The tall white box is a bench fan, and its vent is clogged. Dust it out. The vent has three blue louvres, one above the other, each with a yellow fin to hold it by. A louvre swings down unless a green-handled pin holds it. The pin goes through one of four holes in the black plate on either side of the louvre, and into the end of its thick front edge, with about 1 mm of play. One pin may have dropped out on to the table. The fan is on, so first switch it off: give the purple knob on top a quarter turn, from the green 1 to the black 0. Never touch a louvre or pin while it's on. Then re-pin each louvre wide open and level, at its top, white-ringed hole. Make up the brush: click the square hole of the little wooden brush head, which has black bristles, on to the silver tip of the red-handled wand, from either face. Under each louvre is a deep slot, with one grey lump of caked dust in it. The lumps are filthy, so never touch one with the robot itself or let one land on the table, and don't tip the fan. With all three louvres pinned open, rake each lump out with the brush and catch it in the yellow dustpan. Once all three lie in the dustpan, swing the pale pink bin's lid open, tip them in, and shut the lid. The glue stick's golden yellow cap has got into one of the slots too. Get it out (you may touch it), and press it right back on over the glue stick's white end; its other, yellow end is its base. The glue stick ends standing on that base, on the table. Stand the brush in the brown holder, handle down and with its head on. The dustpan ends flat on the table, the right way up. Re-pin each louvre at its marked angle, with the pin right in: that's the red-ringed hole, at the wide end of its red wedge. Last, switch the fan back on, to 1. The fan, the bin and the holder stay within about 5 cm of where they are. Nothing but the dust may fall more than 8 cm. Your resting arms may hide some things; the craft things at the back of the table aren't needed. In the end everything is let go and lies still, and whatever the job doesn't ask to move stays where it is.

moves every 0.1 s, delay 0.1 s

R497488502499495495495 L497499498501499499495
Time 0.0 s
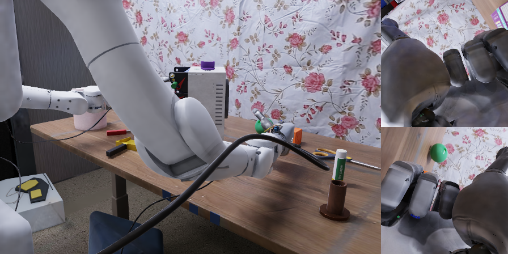C516 R558568500461500592419453465096e494538368 L485548551592503461538521590095e356537483

R494477504499489489495 L494498495501498498495
R492461507499484483491 L491498491501497498489
R491453508498481480493 L489498488502496497490
R490449508497479478490 L487497484503495496483
R489447509497479478493 L486497482503494495488
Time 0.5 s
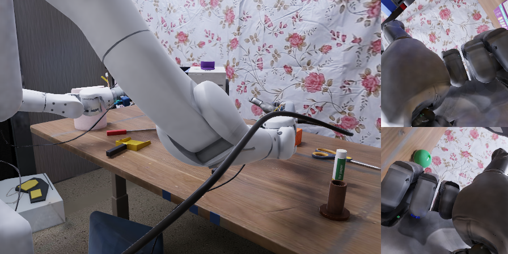C516 R553554502441515579421471447082e503531368 L481546548594500466534516593076e353538479

R488448510497480478490 L489496478502493495482
R486448510497480477494 L491496476502493495487
R484450509497480477491 L493495473502494495482
R483452508497480478493 L494496473502494496488
R480458508496480478491 L496496471502494496487
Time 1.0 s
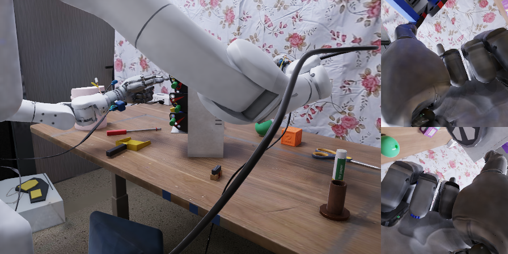C516 R545531505428545552439494421064e517518374 L477543538597494478523508597042e349541469

R477461509496481477494 L497496471502494495493
R473469509497481476495 L498496472501494495500
R468476509497481477500 L499496473501495496500
R464486509497481477500 L500496476501496497500
R462492509498481477500 L501497480501496497500
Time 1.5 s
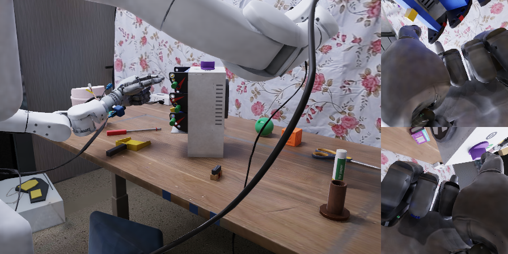C516 R531518508440576524469505405054e525504386 L475541525598488488513502599031e348543458

R462497509498482478500 L501497484500497498500
R463501508498483480500 L501498486500498498500
R471501506499487485500 L500499489
R480501504499490490500 L501500491500499499500
R491501501499495495500 L500500495
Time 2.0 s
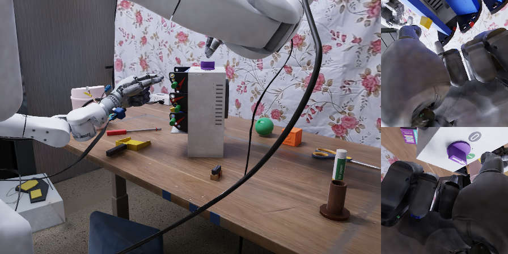C516 R515518512463593508498508400054e526497396 L476539519599485492508500600031e349544453

R497500501 L500500497
hold
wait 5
R501511502
R501523505
R499525502
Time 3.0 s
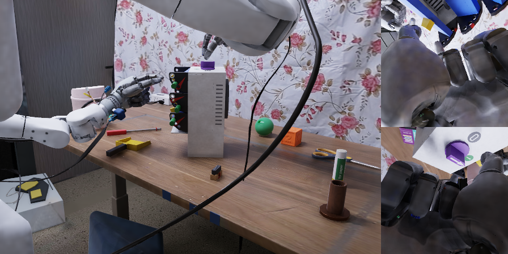C516 R514520513466594506501507400054e525497398 L476539518599485492508500600031e349545452

R498523496
R497513491
R495506488
R495500487
R496500486
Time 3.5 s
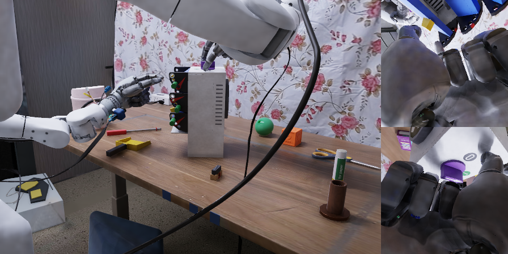C516 R512527510466594506501506400054e525500395 L476539518599485492508500600031e349545452

R500500486
R504500487
R504501492
R502501496
hold
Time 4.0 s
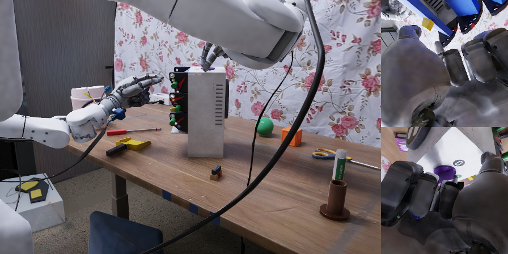C516 R513527505466594506501507400054e526501390 L476539518599485492508500600031e349545452

hold
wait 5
R497496501 L500500501
R493493501 L501499501
R493480501
R495470501 L501499502
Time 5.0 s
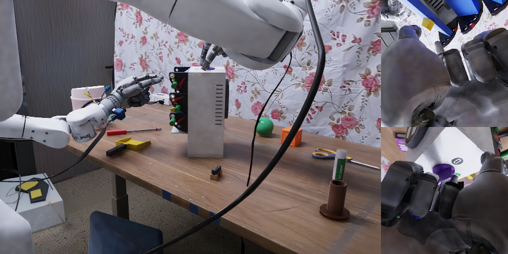C516 R511526504465594506501506400054e526501388 L476539518599485492508500600031e349545452

R491467499509503502500 L501500502
R484469497518506505500 L501499503
R476484488522510509493 L502499503
R472492484524512511493 L502500503
R470499478524515512493 L502500503
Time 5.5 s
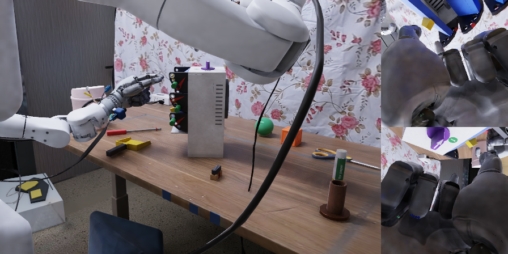C516 R505511503460585534487532406048e523506373 L476539518598485492508500600031e349545452

R470502476522517514500 L501500503
R471508472519518515494 L501500503
R473511470518520516500 L501500503
R476517469516521517495 L501500503
R478521469515521519500 L501500503
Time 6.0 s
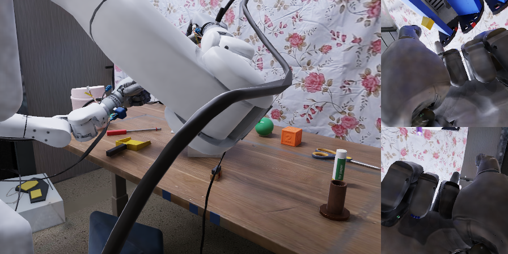C516 R495511493464554576450557435036e502522342 L476539518598484492508500600031e350545453

R482526471513523520500 L501500503
R484530474511524521500 L501500503500499500500
R485534481508524522500 L501500503
R488537487507524522500 L501500502
R491541497506522522500
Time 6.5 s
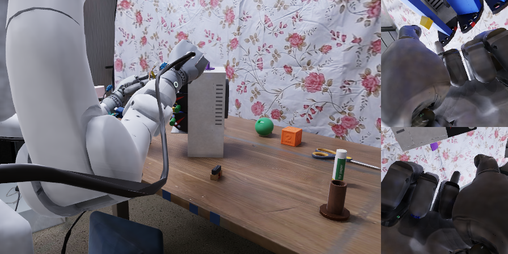C516 R490522481490528596414547478033e468535332 L477539519599484493507501600031e350545453

R493545506505521522500 L500500502
R494536510504515517500
R494526510503509512500
R499511506502505505500
R499502504e487501507
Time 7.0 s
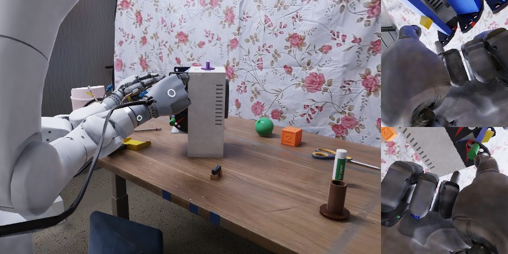C516 R488539482511521597403521506033e444542342 L477539519599484493507500600031e350545453

R500498502e491500503
hold
hold
hold
hold
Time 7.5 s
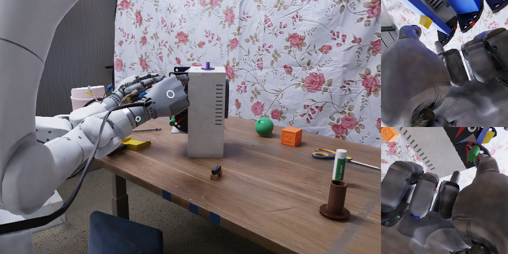C516 R488539483511520597403521507033e441543345 L477539520599484493507501600031e351545453

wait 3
R500501512 L512498499
R500502523500499500500 L524496499500498500500
R500499528 L528493496
R500498525e494505524 L526493496
R500497515e492502515 L515496498
R502499505 L506498498
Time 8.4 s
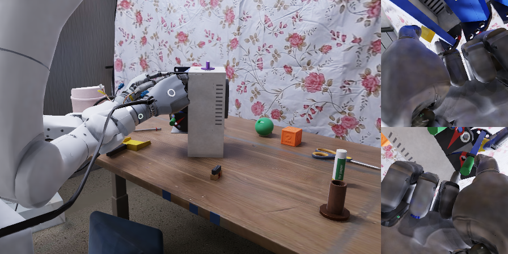C516 R488540492510520597402521506033e440545352 L486537520599485495505500600031e358547453

R502499501500500500468 L501500498500500500470
R500499501500500500468 L501500498500500500470
R500499501500500500492 L500500499500500500494
R500499501500500500492 L500500499500500500494
R500499501500500500492 L500500499500500500494
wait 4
R499499489
R498499478 L500499499500501501494
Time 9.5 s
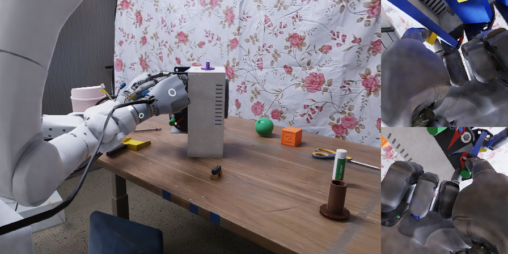C516 R489540493511521597402521506011e439545353 L487537519599485495505500600009e358547453

R498499475
R498500478 L500499499500501502494
R499499486e489494489 L499497499500501508494
R499497493e487495496 L499494499501501514494
R499494497 L499491499501500518494
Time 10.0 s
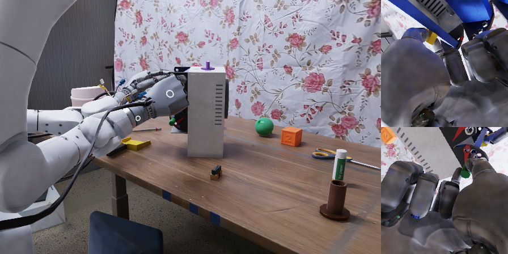C516 R487539485510521597402521506010e437542346 L487536519600493494506500600009e355546454

R498492497 L498491499501500520494
R497491497 L498490499501500521494
R496492497 L499489499501501521494
R496493498 L500489499501501521494
R497494498e490497499 L502489499501501520494
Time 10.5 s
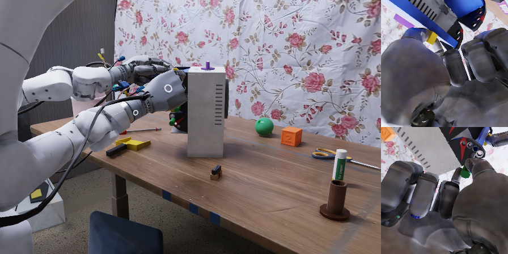C516 R487536484511521597402521506010e434541345 L486532519595529494506500600009e347543456

R497495499e490497500 L502491499501500515494
R499497498 L502492499501500511494
R500498498 L502495499501500506494
R500499498 L502497499
L501498499
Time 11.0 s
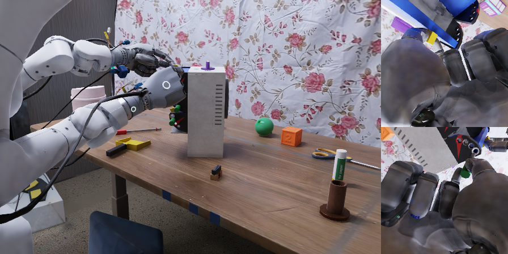C516 R486534484510521597402521506010e432540345 L487529519587549495505501600009e351542466

L501498499
L501498499
L501498499
L501498499
L501498499
L501498499
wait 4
R500500503
R500500506501500500493
R501500508
R500500509502500500493
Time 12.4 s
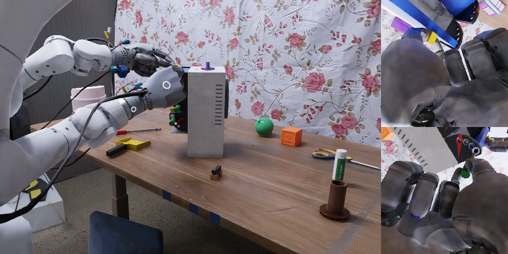C516 R486534484511520597402521507010e432540346 L487529519587549495505500600009e351542466

R500500510
R499501510
R499500509
R499500509
R499500509
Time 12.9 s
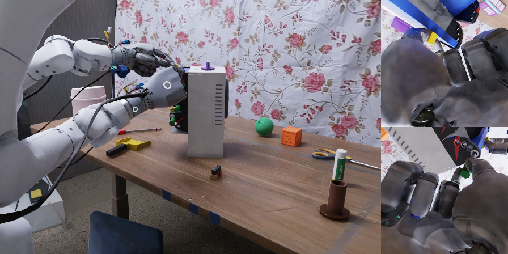C516 R486534488511519598402521507010e432542349 L487529519587549495505500600009e351542466

R499500507e502502505 Le499500500
R499500506e501502505
R499500508
R500500509
R500500509
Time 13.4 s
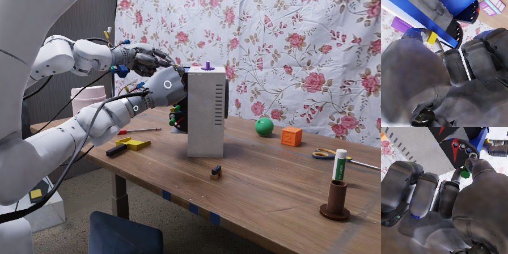C516 R486534490511519598402521507010e433543352 L487529519587549495505500600009e351542466

R499500506e505503504 Le499500499
R499500507
R499500508
R500500507
R500500505
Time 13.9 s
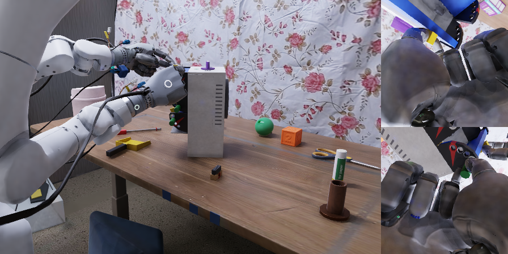C516 R487534493511519598403521507010e434544354 L487529519587549495505500600009e351542466

R500500500
hold
hold
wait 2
R500500500500500500522 L500499499500501499521
R500500501500500500522 L500499499500501499521
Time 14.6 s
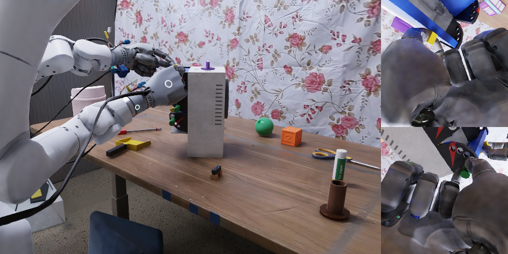C516 R487534493511519598402521507011e434544354 L487529519587549495505500600010e351542466

R500500501500500500514 L500500499500500500514
L497507504
L498506503
L498505503
L498505503
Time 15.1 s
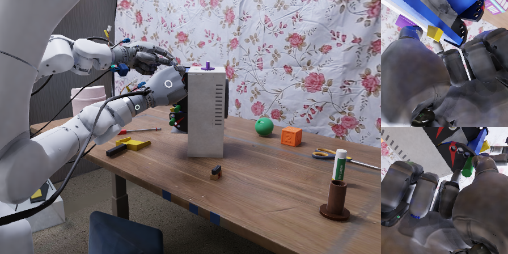C516 R487534493511519598402521507026e434543353 L487528518588548494507500600025e350542465

R499500487 L481505504499499499500
R498501474 L464505505499499497500
R502523473499500499500 L466528507497497490500
R503524486 L478536506496496489500
R506537491497499498500 L482557504493495487500
R503523494e499499498 L486543504496496488500
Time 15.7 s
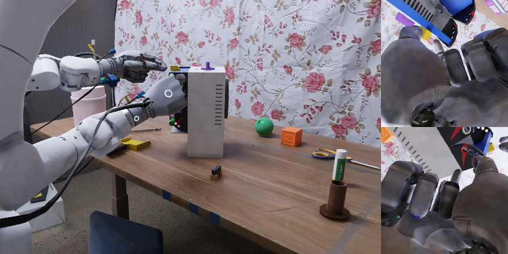C516 R487540485511518598403522507026e436542347 L478531518595530494506500600025e340541454

R507533496497499498500e500501502 L493558503494496486500
R507539496 L502562501494495478500
R509539496497500499500 L506561499493496482500
R506527498 L508548499495498488500
R503512499 L505526501497498495500
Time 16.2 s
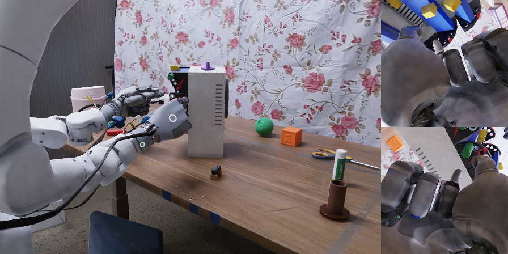C516 R489555483510521597403524504026e438543348 L478552518600497498502507600025e349545447

R502505500e496500503 L502515503
Re495499502 L499507503
R501502499 L498507503
R500503499 L498508502
R499503499 L498508502
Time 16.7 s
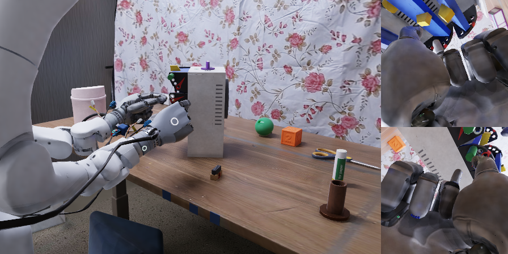C516 R490557483510521597403525505026e438543350 L479555518600494499502508600025e354546448

R499503499 L498508502
R499502499 L498508502
R500502499 L498507502
L498505502
L498503501
L498503501
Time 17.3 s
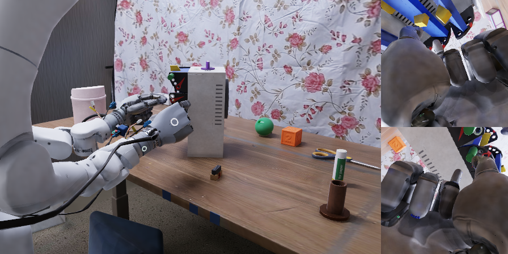C516 R490557483510521597403525504026e438544350 L479556518600495499501509600025e354546448

L499503501
L499503501
L498503501
L498503501
L499503501
L499503501
L498503501
L498503501
L499503501
L499503501
L498503501
L498503501
L499503501
R501500512 L510502497
R502500524 L522500493
R502497529 L527497494
R501496527 L524497498
R500497516e496502516 L513499501
R500497507e495500508 L505501500
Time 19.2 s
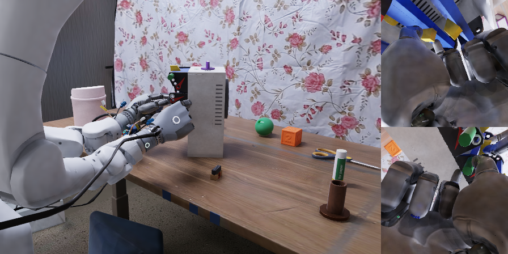C516 R491558492510522597403525504026e439545357 L488555516600495500501509600025e360547448

R502499501500500500472 L500503501500499501474
R501501500500500500472 L500503500500499501474
R500501500500500500490 L500502500500500500494
R500501500500500500490 L500502500500500500494
R500500500500500500490 L500503500500500501494
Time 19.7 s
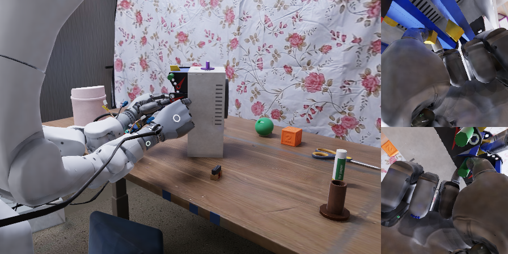C516 R491557493510521597403525504013e438545359 L489555516600495500500509600009e361548448

L500503500
L500502500
L500502500
L500503500
L500503500
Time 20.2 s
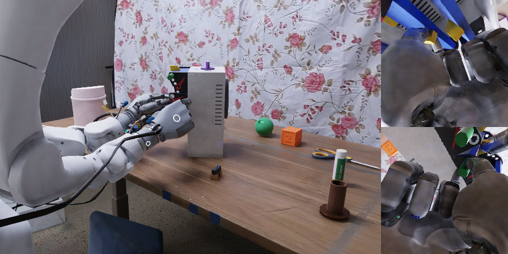C516 R491557493510521597403525504013e438545358 L489555516600495500500509600009e361548448

L500502500
L500502500
L500503500
R499500490 L500502500
R498501479 L500502499500500502494
R498501475 L499502499500501503494
R498501478 L499502499500501503495
R498498487e487494492 L498499499501501510495
R498494495e485495498 L496496499501500517495
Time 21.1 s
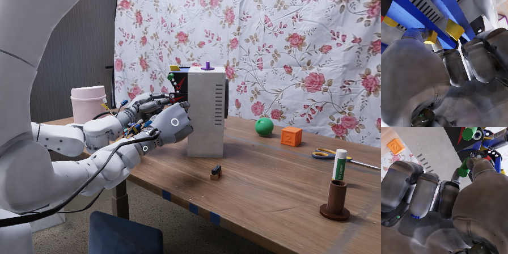C516 R490558485509522597403525504013e436544352 L489555516600499500500509600009e359547448

R498491498 L495493499501500522495
R497490498 L494490499501501523495
R497492499e499499496 L495492499501501514495e488497500
R496491499 L496491499501500514495
R494489499 L496490499502500520495
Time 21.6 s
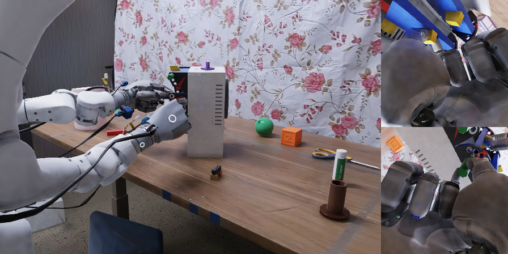C516 R488555484510522597403525504013e432542351 L487552516595531500498506600009e351545447

R494488499 L497487499502500523495
R495493500e499499497 L499491499501500513495e506501517
R496493500 L500491499501500514495
R496492500 L500489500502500520495
R496491500 L501487499502500523495
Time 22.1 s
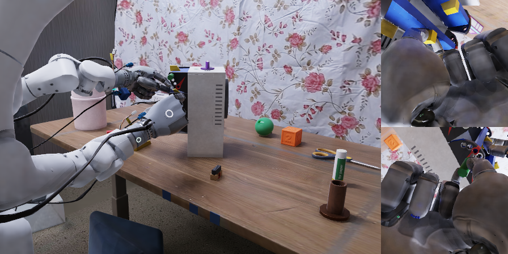C516 R487552484510522597403525504013e431541349 L486548516580560501497503600009e355545456

R496494500 L504484499503500517495
R497494500 L507482499504501510495
R498495500 L506487499502501503495
R499496500 L504491499
R499498500 L503493500e503501496
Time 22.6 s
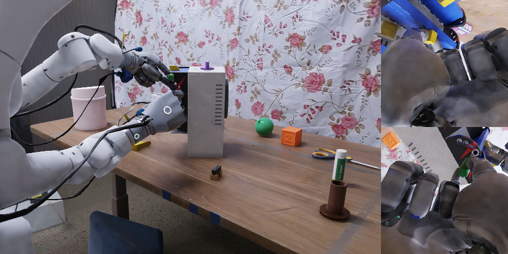C516 R486550484510521597403525504013e430541348 L486544516564577503496499600009e369545470

R499498500 L503494500e503502496
R499498500 L503495500
R499498501 L503495500
R499498501 L502495500
R499498501 L502495500
R499498500 L502495500
R499498500 L502495500
L502495500
L502495500
L502495500
L502495500
L502495500
L502495500
L502495500
L502495500
R501499503 L502496500501500495495
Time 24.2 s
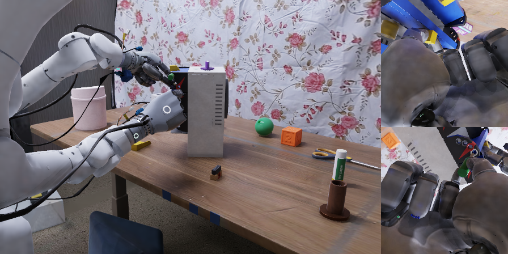C516 R485550484510521597403525504013e430541348 L487544516564577503496499600009e369545468

R501499503e504502501 L502496500501500495495e494506477
R501498504499500500490 L499500500500500494495
R501498505 L499500500500500493495
R501498504e504502502 L499500501500500496495e493503475
R501499504499501499490 L499500500500500496495e495502477
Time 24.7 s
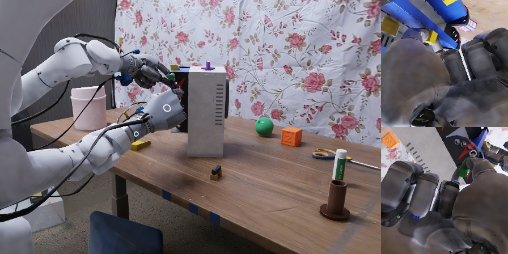C516 R485549485510522597403525504013e431541349 L487544516570571504496499600009e365547458

R501499503 L500499500500500497495
R501498502
R502498501 L501498500
R502499501 L501498500
L501498500
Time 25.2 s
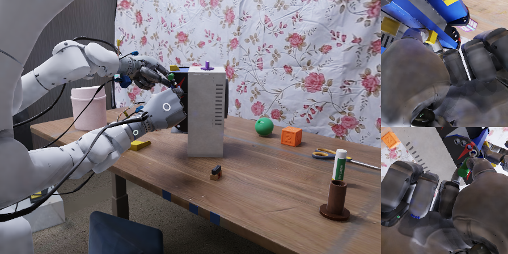C516 R485549486511523597403525505013e431541350 L487544516572569504496499600009e364548454

L501498500
L501498500
L501498500
L501498500
L501498500
L501498500
R500501503 L501498500
R500501506 L501498500
R500500505e504502503 L501498500e499500499
R499499505 L501498500
R499499506 L501498500
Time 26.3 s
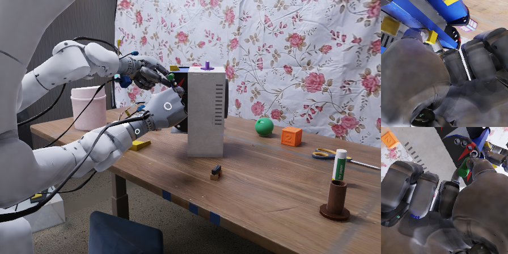C516 R486549487511523597403525505013e432542351 L487544516572569504496499600009e364548453

R499500505e504502503 L501498500e499500499
R499500505 L501498500
R499499506 L501498500
R499499504e503502503 L501498500e499500499
R499499505 L501498500
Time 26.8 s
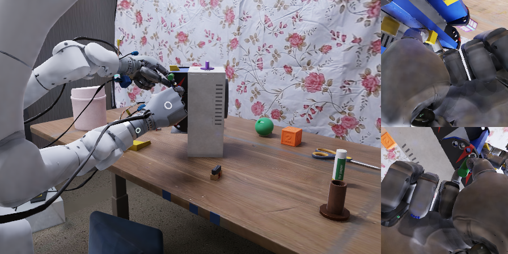C516 R486549490511523597403525505013e433543353 L487544516572569504496499600009e364548453

R500500506 L501498500
R500500500 L501498500
R500500500 L502498499
L502498499
L501498499
R500500503 L501498499
R500500506 L502498499
R500500500 L502498499
